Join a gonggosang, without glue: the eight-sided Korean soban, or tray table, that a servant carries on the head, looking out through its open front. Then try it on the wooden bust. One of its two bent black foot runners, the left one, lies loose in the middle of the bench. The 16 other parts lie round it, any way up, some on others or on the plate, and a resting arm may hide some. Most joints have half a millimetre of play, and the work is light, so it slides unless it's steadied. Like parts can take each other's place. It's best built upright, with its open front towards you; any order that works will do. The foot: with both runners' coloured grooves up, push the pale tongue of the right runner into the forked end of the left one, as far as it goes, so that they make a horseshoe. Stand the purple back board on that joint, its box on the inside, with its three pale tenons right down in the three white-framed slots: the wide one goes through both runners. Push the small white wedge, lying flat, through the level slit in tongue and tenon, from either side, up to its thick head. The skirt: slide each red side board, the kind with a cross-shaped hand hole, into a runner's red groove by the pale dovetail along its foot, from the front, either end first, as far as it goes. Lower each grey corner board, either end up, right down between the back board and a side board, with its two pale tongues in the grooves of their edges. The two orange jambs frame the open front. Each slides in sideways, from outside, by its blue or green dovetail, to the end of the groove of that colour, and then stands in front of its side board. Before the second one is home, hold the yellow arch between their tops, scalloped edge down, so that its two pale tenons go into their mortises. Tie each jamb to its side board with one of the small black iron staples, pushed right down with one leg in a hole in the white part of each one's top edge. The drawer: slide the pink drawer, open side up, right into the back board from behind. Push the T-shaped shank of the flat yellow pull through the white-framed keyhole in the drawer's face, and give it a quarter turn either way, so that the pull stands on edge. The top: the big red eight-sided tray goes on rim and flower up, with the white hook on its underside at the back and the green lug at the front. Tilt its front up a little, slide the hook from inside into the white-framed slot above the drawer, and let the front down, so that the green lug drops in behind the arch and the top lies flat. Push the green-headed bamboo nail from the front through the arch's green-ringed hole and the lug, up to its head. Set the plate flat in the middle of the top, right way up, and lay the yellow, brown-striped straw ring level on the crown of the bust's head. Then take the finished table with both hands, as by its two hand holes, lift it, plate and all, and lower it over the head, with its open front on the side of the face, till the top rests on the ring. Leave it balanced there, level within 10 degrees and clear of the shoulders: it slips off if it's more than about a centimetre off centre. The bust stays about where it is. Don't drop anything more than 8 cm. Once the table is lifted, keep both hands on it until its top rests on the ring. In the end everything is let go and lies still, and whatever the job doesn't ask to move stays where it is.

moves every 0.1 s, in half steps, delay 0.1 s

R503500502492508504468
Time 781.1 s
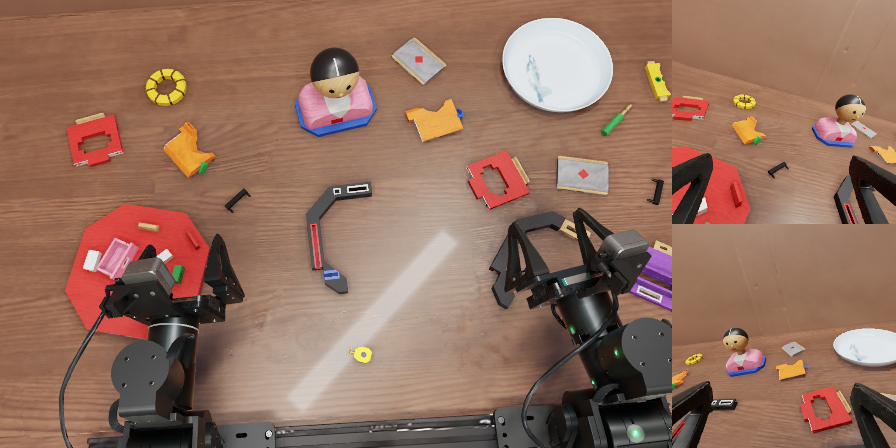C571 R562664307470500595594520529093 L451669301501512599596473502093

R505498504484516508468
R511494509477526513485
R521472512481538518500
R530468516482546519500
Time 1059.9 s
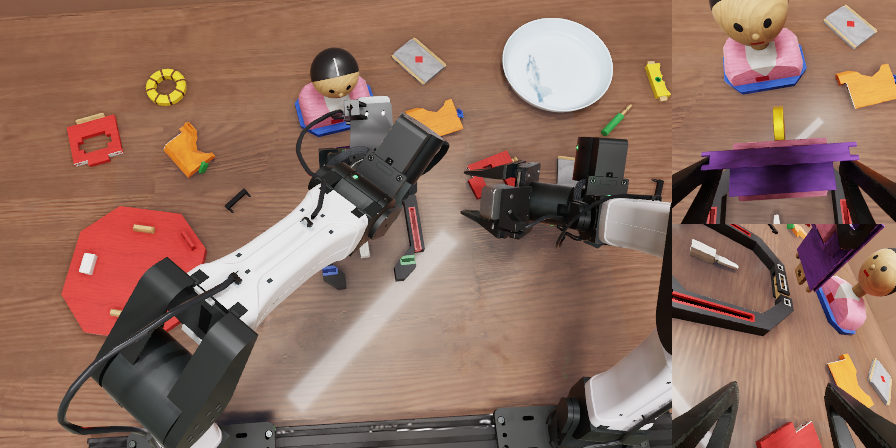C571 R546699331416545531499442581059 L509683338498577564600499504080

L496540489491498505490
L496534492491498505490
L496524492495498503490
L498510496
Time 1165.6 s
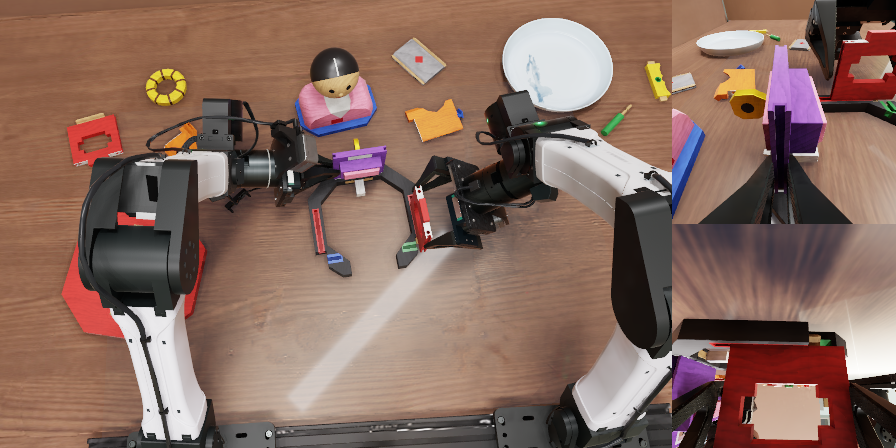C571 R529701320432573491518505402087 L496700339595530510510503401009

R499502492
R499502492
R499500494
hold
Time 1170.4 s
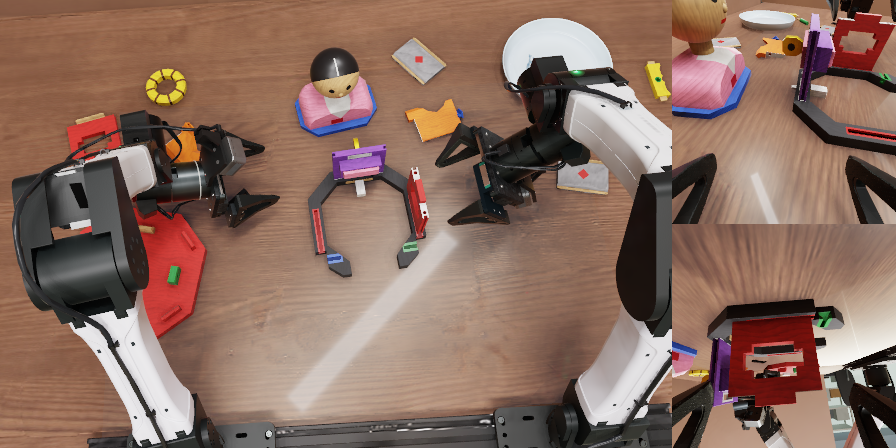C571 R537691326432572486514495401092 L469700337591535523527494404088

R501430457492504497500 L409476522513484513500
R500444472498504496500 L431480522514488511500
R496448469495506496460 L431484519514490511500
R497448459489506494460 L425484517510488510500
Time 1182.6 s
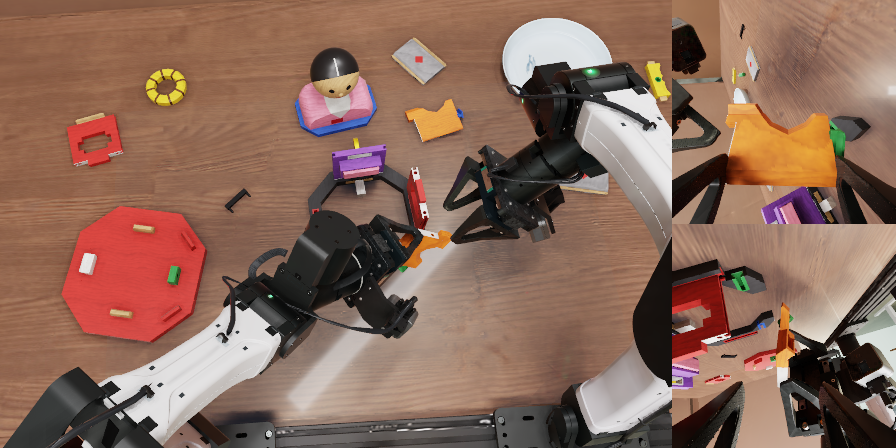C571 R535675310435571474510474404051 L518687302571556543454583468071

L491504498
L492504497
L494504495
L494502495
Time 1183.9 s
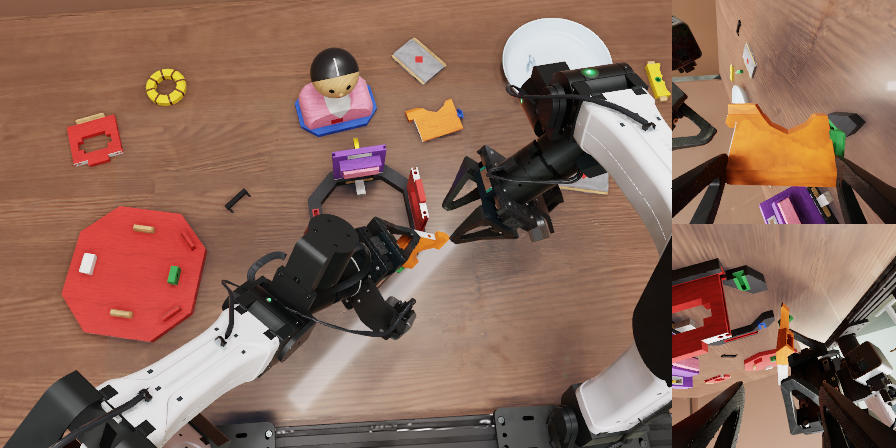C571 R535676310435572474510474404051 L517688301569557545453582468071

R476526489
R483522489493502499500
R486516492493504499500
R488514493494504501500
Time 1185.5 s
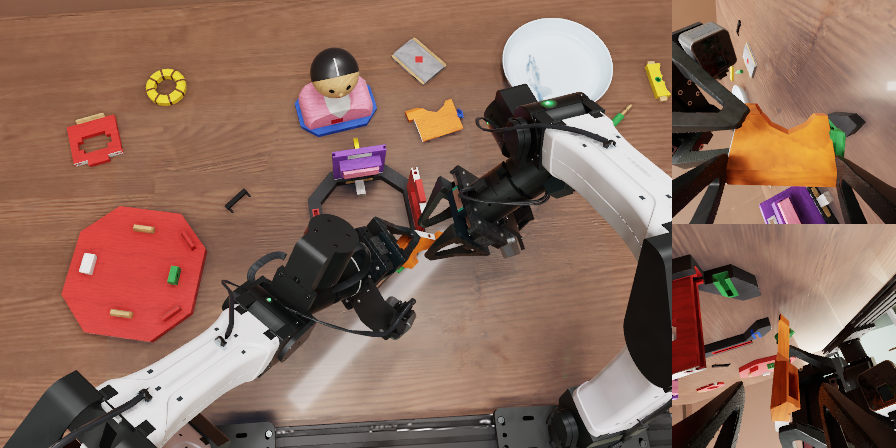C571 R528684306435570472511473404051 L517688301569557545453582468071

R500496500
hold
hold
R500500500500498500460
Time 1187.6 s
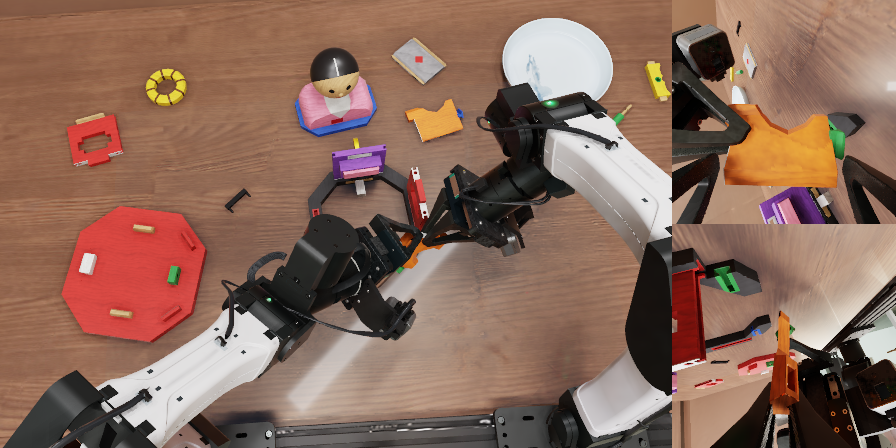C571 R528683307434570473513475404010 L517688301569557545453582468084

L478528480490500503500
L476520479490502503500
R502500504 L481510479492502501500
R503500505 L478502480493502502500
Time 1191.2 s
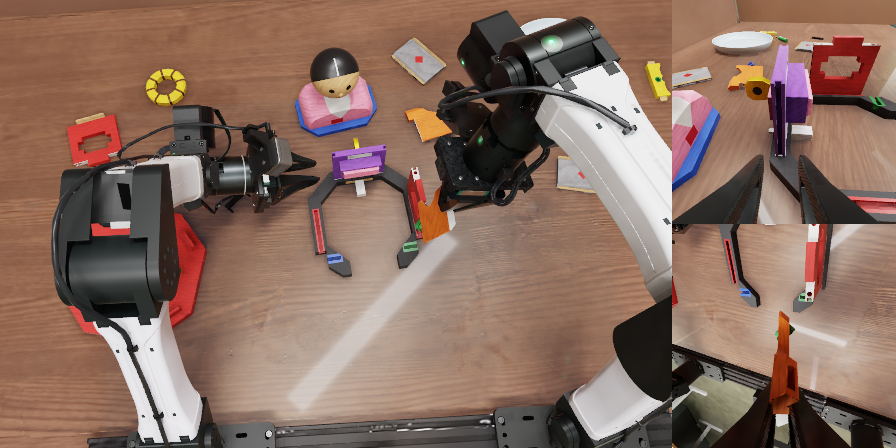C571 R532664313468593482592535519010 L487698337594529515516501401024

R508494496527436496491 L503508500
R514504486521436493491 L503506500
R517512478516436490491
R518514481517436491491 L502494501
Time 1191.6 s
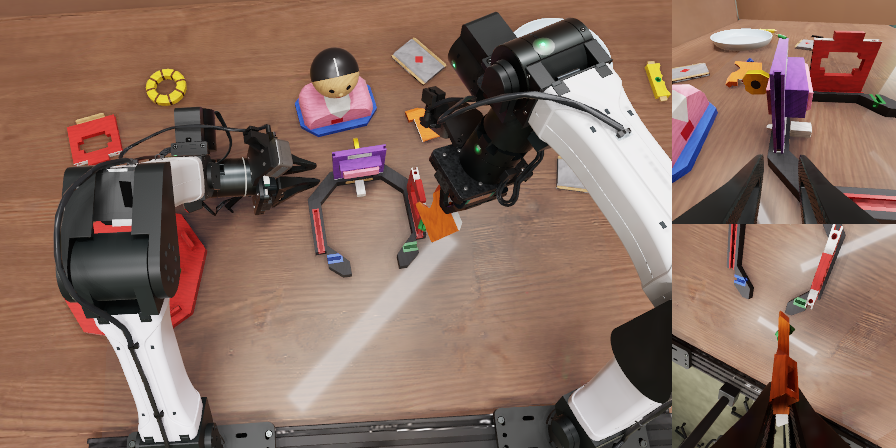C571 R532664313474595483583531546010 L487700336595529515516499401024

R515514484517434491491 L503492502
R517512485517434491491 L502494504
R514510488519434492491 L500494503
R514512488519436492491 L499496504
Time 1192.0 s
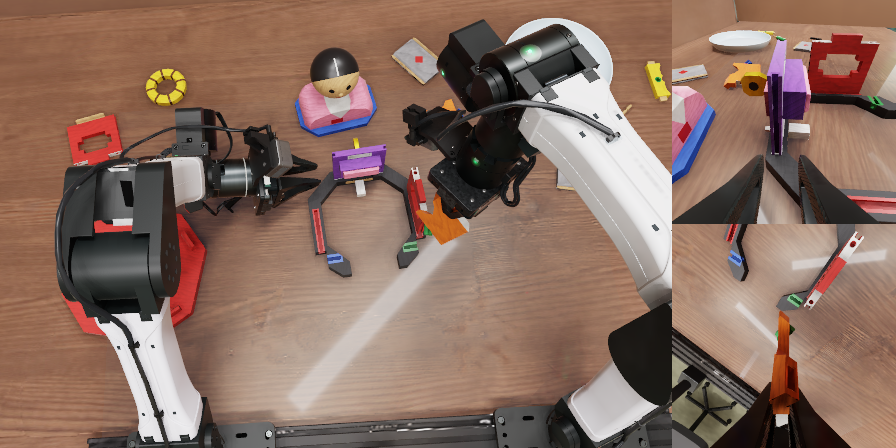C571 R533666313482597483568525569010 L488699336595528514515499401024

R514510488519436492491
R513510487518436494491
R514508488516434492491
R513512487516434490491
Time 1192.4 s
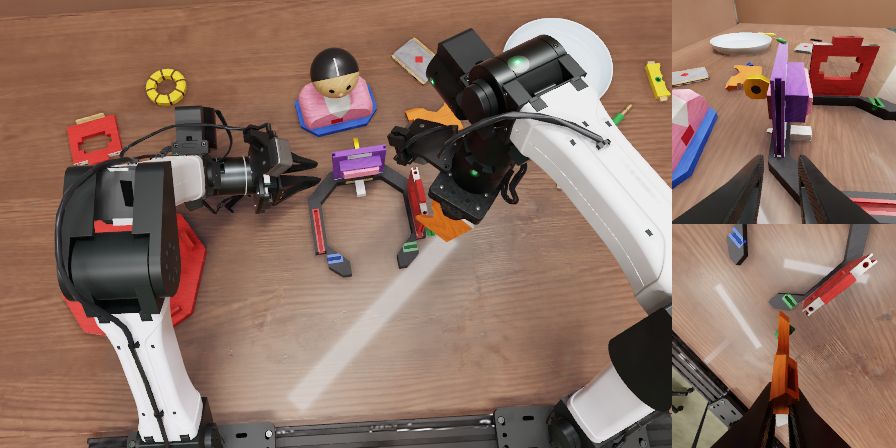C571 R533668313488598487547518586010 L488699337595528514515500401024

R513512487516434490491
R513514487516436490491
R514514488516436490491
R514514488514436488491
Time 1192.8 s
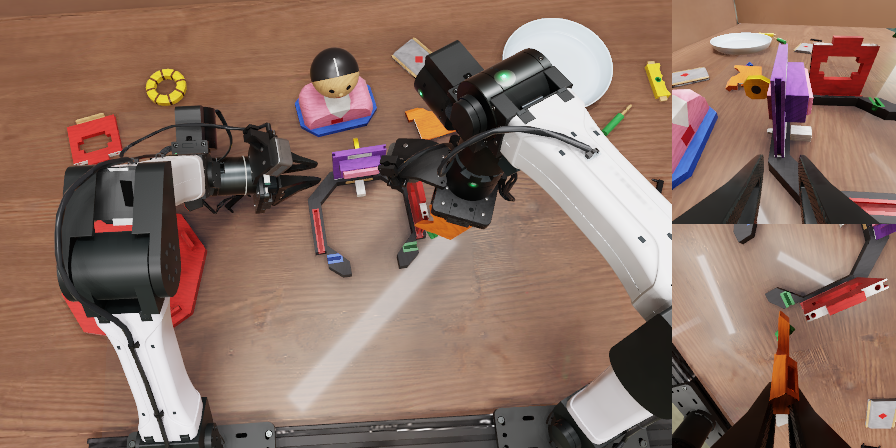C571 R533671313494599491522510597010 L488699337595528514515500401024

R514516488513434487491
R514518488511434486491
R514520488511436486491
R513520487512436484491
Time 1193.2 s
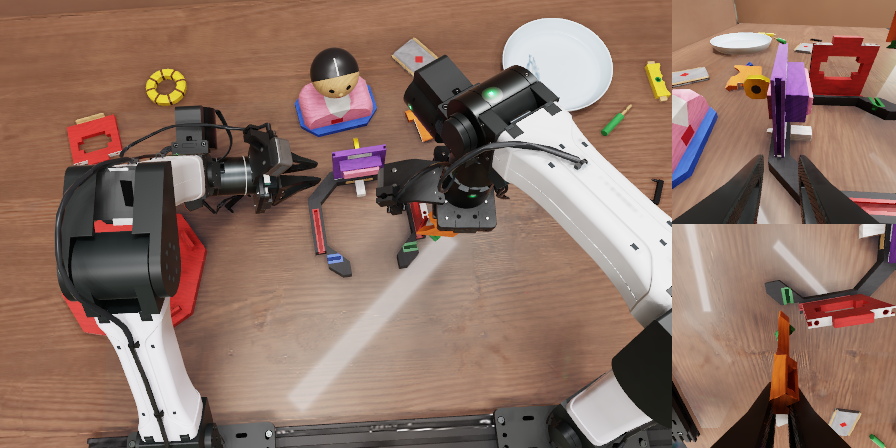C571 R533675313500600495495505600010 L488699337595528514515500401024

R513520487512436484491
R513520487511436483491
R513522490509436482491
R513524490509436482491
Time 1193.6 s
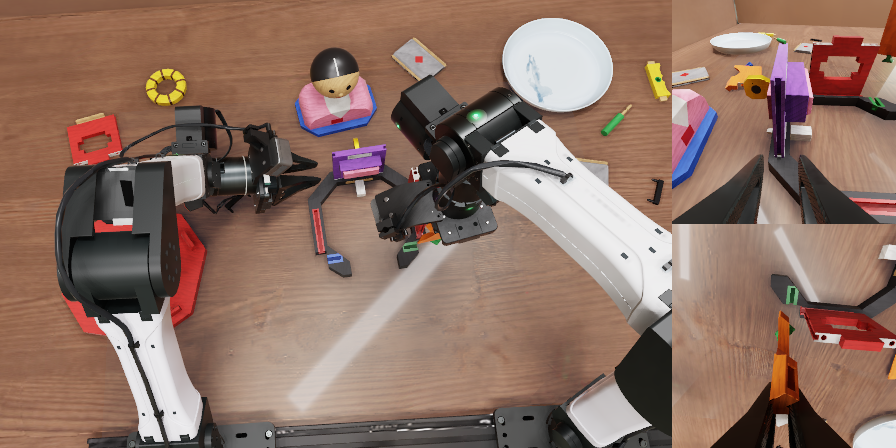C571 R532679313506600500468501595010 L488699337595528514515500401024

R513526490508436481491
R514528488508436481491
R513528490509436479491
R513534487506438477491
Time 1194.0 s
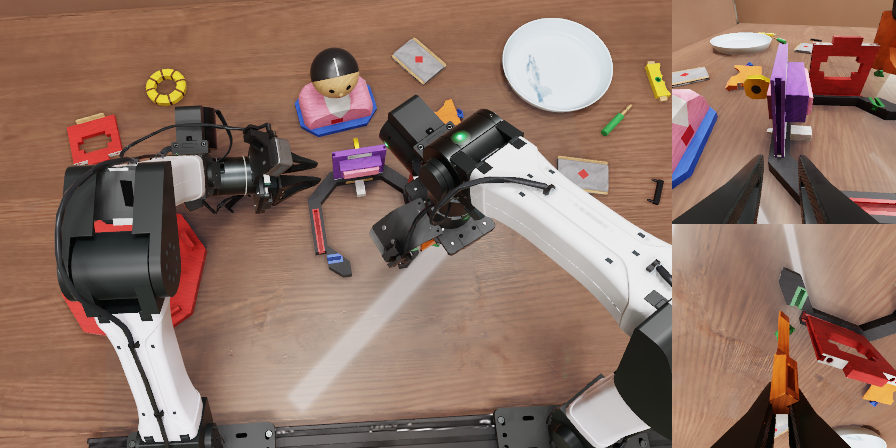C571 R532684313511599506443501582010 L488699337595528514515500401024

R513536487501444476491
R514532488500452477491
R514532488499458479491
R513534487499460479491
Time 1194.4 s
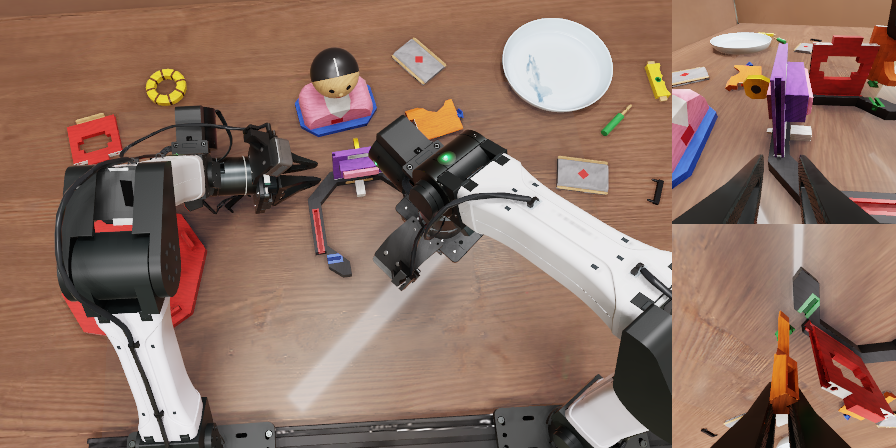C571 R531689312515598512426504567010 L488699337595528514515499401024

R507526488500470484491
R502516488500480490491
R499508492501488493491
R496506492501490496491
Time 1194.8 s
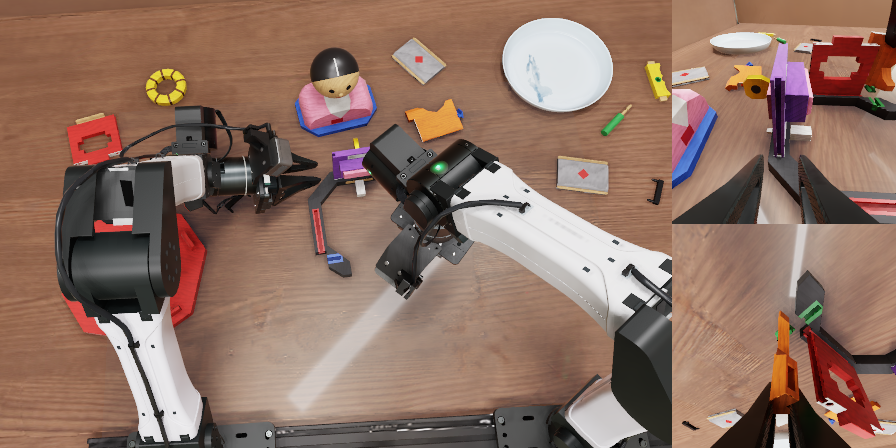C571 R530690312516598514419505559010 L488699337595528514515499401024

R494504495501492498491
R494502495503494500491
R495502493501494498491
R498502493501494498491
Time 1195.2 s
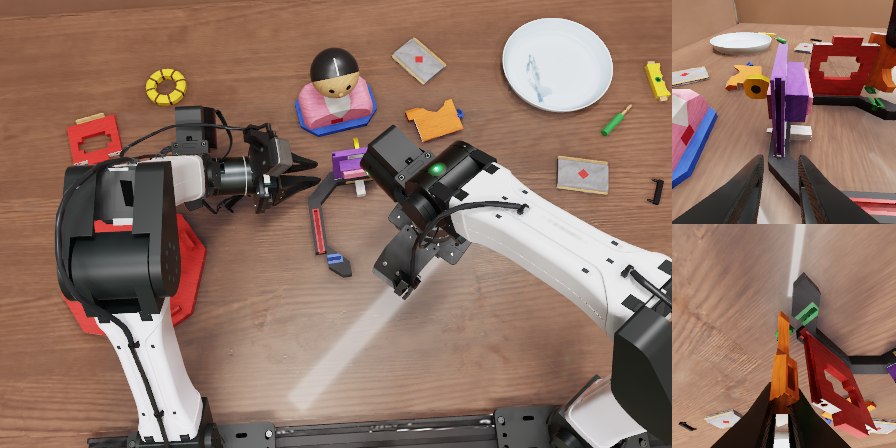C571 R529690312516598515419504558010 L488699337595528514515499401024

R498502493501494498491
R498502493501494498491
R499502494501494498491
R501502493500494497491
R505502494
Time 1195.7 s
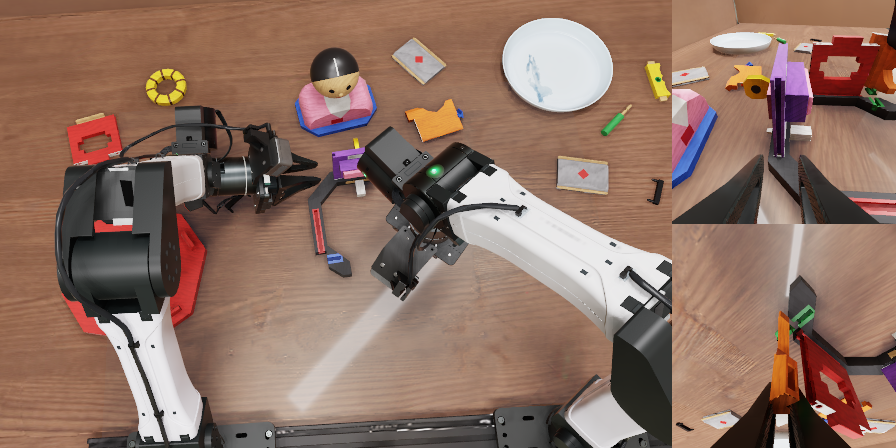C571 R528690312515598516418503558010 L488699337595528514515499401024

R505502494
R507502495
R505500497
hold
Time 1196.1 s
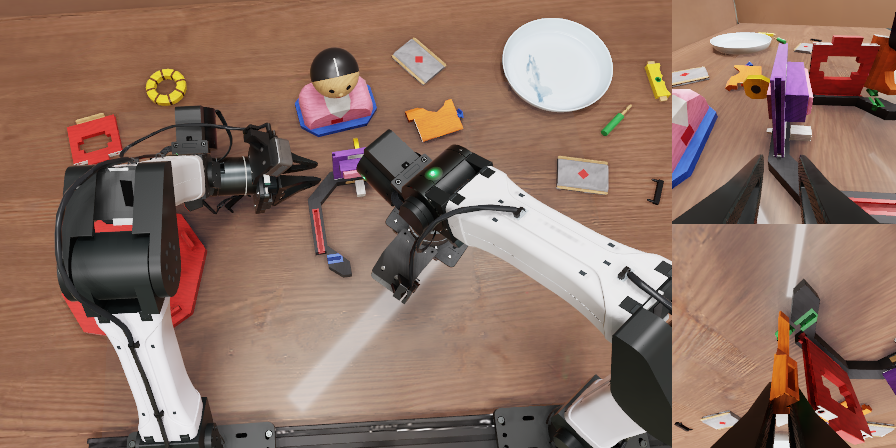C571 R529691311516598515417504556010 L488699337595528514515499401024

hold
hold
hold
hold
hold
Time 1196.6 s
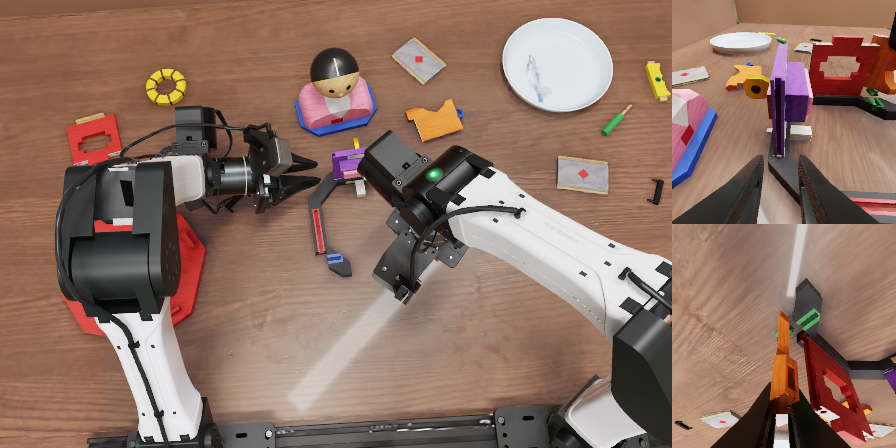C571 R529691311516597516417505556010 L488699337595528514515499401024

hold
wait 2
R500504503 L513504506
R499504507502502501491 L523506510501502498500
R499506507 L522506507
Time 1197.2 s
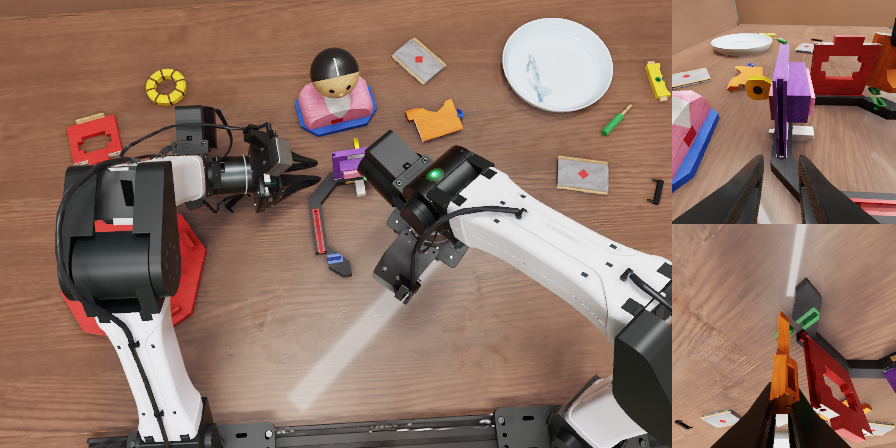C571 R529691311516597516417504556010 L488699338595527515515502401024

R498506509 L523508503494502498500
R498508509 L522504505
R498508509 L518502504
R499508507 L518504499
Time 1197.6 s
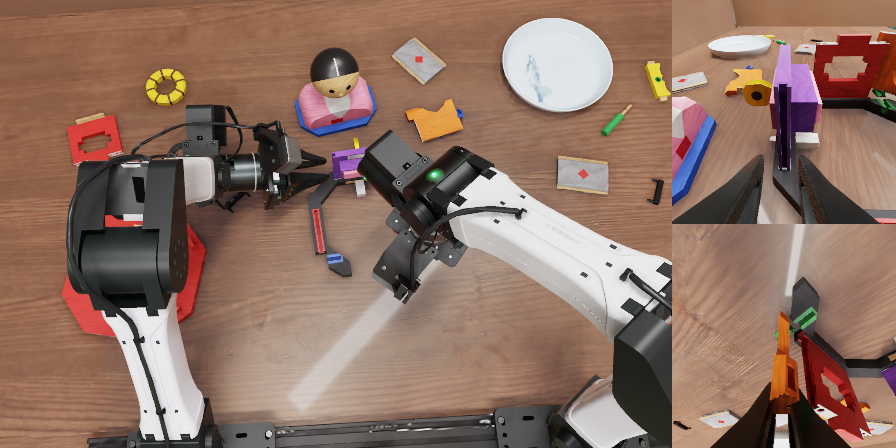C571 R529691312515597517417504556010 L491700339595526514513502401024

R499508507 L518506499
R501508506 L517508495494498501500
R501508506 L516512492492500501500
R501508506 L516514490490500500500
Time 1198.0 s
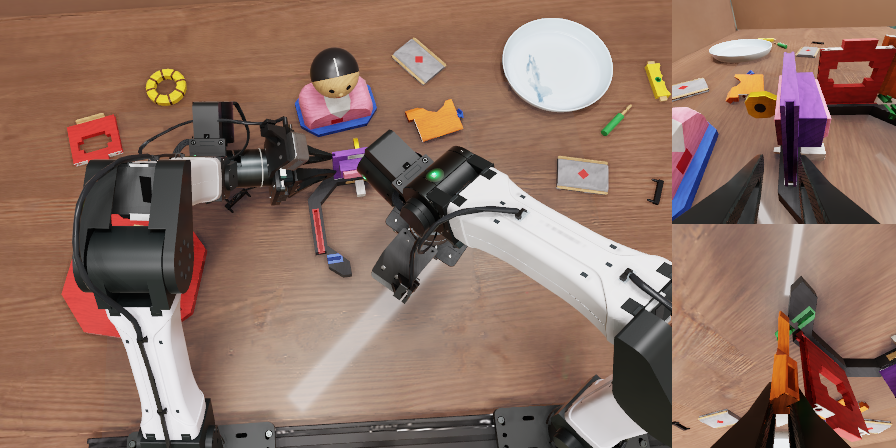C571 R528691312515597517417503556010 L494699340596526514513504401024

R500508503 L514516488492500501500
R499508502 L513514490492500501500
R499506502 L509512489493498499490
L506512489494498501490
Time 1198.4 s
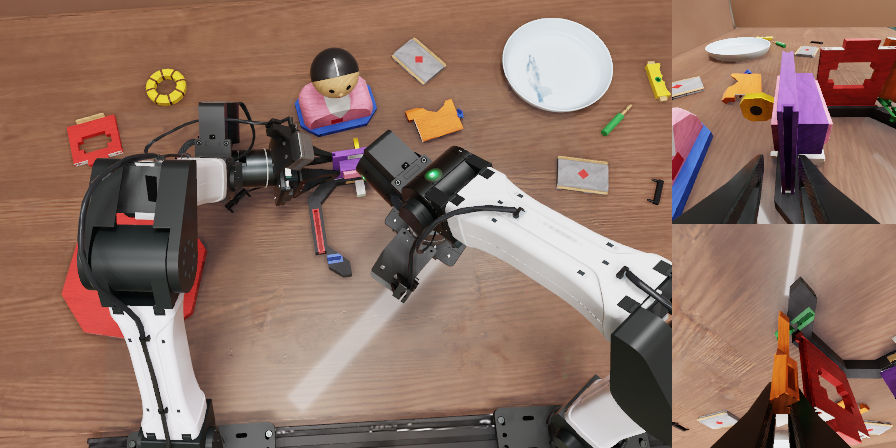C571 R528691312515597517417503556010 L495700340596526513513503401022

L506512487492498501495
L504514485490500500500
L504514485492500501500
L503510487494500501500
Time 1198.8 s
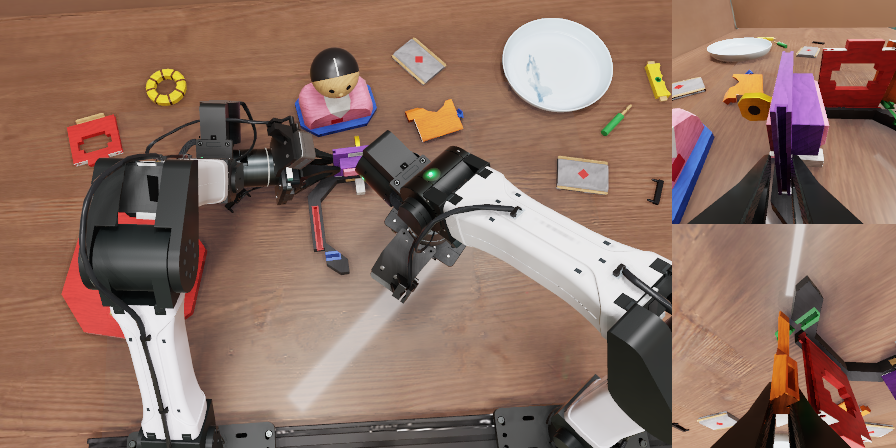C571 R528692312516597516417504556010 L496700340596526514513502401015

L502508491
L501504496
hold
hold
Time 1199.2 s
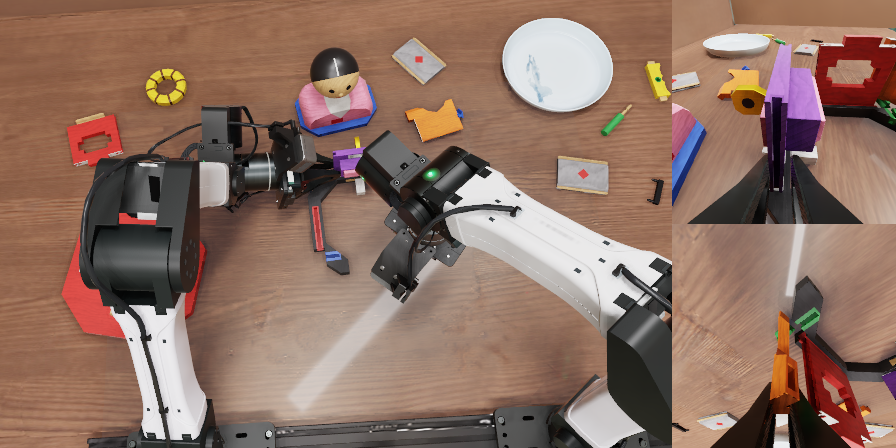C571 R528692312516597516417504556010 L496701339595527513514500401015

hold
L501500498500500500494
L501500498500500500494
hold
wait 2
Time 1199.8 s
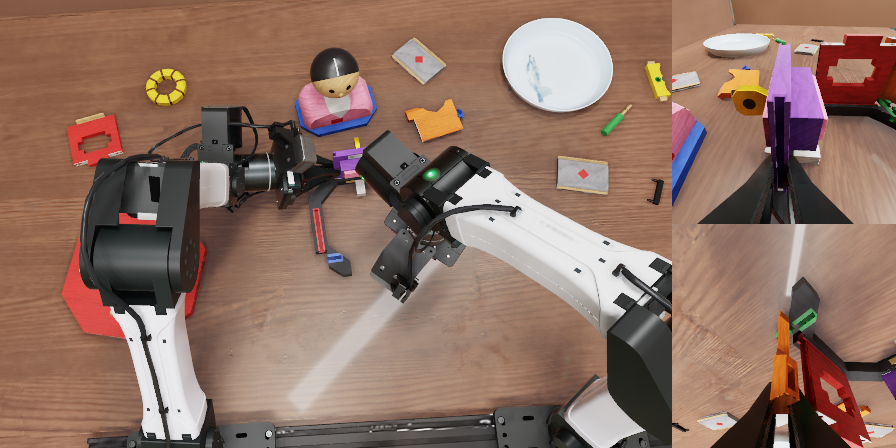C571 R528692312516597516417504556010 L496701339595527513514500401009

hold
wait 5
L501500498500500500490
L501500498500500500490
L501500498498500499491
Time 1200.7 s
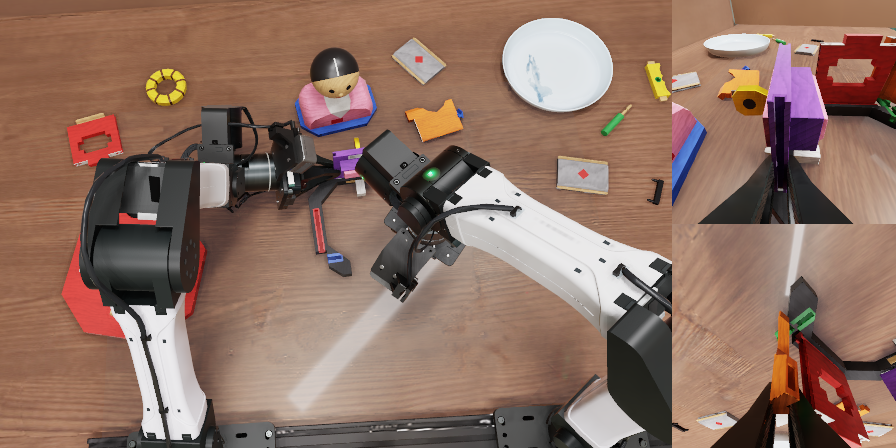C571 R528692312515597516417504556010 L496701339595527514514501401009

hold
hold
hold
hold
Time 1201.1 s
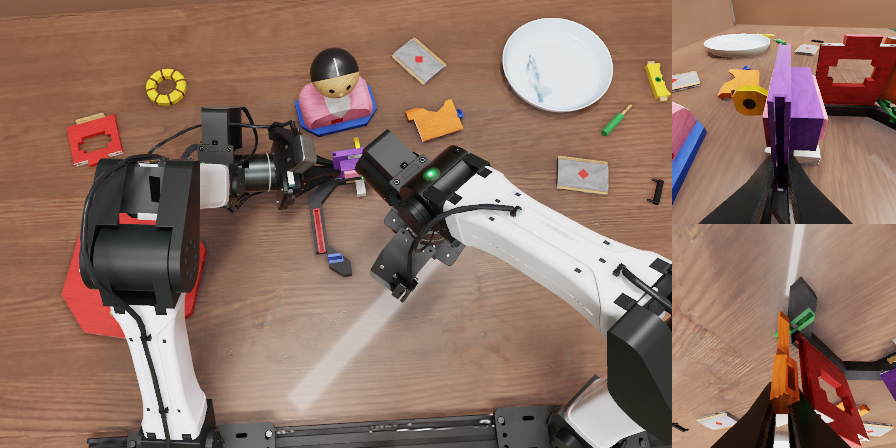C571 R528692312515597516417504556010 L496701339595527514514500401009

hold
hold
R496502499500502500491
R491502498
R494502498
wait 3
